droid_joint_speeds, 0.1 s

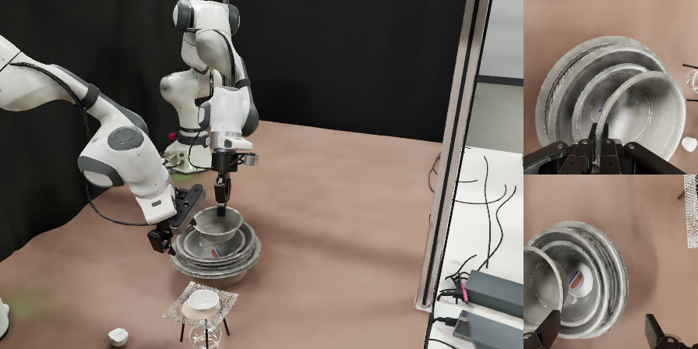R joints 33 -8 0 -147 39 151 7, 395 -217 185, 5 42 -91, -12 -90 -42, 88. L joints -30 21 -24 -121 -7 163 -60, 402 -19 159, 11 -41 -90, 25 -87 43, 7. Camera 984 -1109 860, -35 83 -43, 92 39 0

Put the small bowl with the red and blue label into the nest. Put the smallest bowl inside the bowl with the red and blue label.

[0.00, 0.00, 0.00, 0.00, 0.00, 0.00, 0.00, 0.00, -0.10, 0.18, 0.09, 0.02, 0.04, 0.17, -0.03, 1.00]
